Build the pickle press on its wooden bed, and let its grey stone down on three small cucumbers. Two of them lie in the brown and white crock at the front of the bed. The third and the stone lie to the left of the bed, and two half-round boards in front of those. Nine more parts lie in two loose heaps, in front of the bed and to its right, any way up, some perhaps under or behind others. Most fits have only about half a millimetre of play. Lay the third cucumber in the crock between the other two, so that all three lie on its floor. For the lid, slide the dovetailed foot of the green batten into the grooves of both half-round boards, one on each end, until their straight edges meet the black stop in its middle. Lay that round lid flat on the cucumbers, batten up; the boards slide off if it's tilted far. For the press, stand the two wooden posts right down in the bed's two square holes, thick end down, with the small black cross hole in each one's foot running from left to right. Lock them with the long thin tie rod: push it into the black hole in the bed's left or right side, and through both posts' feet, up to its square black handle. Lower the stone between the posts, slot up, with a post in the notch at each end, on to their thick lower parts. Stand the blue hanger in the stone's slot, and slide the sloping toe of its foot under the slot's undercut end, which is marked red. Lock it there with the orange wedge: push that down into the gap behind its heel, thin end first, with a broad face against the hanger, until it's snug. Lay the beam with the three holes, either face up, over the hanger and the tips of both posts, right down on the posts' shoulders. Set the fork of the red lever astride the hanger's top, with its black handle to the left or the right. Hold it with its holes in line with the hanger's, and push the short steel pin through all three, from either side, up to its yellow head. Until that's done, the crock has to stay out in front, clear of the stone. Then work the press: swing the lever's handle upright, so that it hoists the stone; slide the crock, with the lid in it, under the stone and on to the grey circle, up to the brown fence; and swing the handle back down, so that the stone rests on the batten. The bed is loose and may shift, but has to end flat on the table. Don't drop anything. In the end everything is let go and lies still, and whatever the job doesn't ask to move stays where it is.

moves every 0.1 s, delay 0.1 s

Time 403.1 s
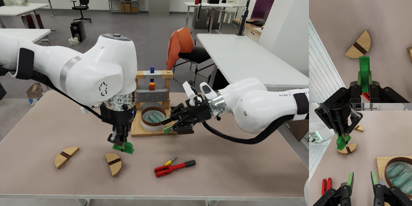C538 R512612359413548491489499599034e666553313 L479615342496600495527506596015e409505259

R471516489500492500500 L487501494501489499490
R470515488500492500500 L487501494501489499490
R470514487500491499500 L487502494501489499490
R470514488500491499500 L487502494501489499490
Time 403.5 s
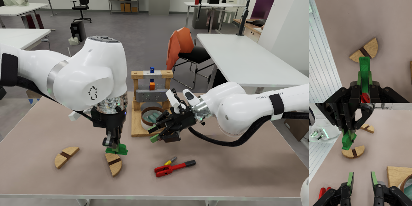C538 R500618353415549480477499597034e656555325 L474616339497600495510505599015e408506253

R471515489500491500500 L487503494502488499490
R471516488500491500500 L487503494501488499490
R471516487500491500500 L488504494501489500490
R470515488500492499500 L487508495501489500490
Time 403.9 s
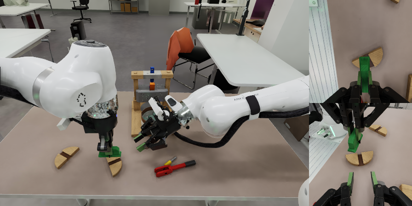C538 R488624348419549469464499593034e645559335 L468618337498600497493503600015e407507246

R470515487500492499500 L487511494501489499490
R471515488500492500500 L488513494501489499490
R483509494500495500500 L493507496501493499490
R495504500 L492509496501492500490
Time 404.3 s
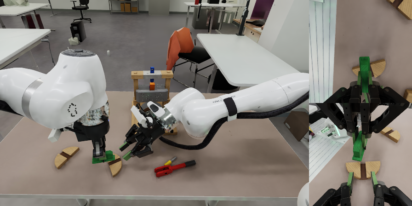C538 R476629342423550460454500589034e634563342 L463622335499600497477502597015e407509242

R503500501 L489512495501489500490
R503500500 L487515494501490500490
L494507497501495499490
L496505498501495499490
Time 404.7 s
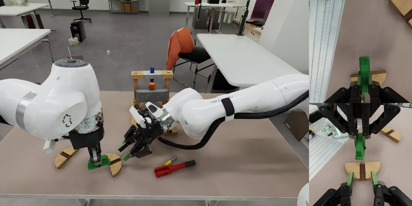C538 R476630343424550459453500588034e633564343 L459627334499600498464501593015e407510240

L495505497500494499490
L493507496500495500490
L495505498501496500490
L496505498501496500490
